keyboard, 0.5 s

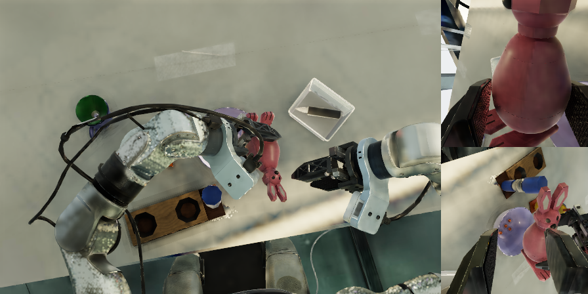R 131 612 87, -67 73 -12, -74 -65 17, 40. L 69 650 140, 76 65 5, -56 69 -46, 54. Camera 822, 0 98 22, 100 0 0

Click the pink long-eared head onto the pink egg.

R> d35 f16 w51 i5 e14 l1 L> a22 r33 w10 k9 q8 l9 x41
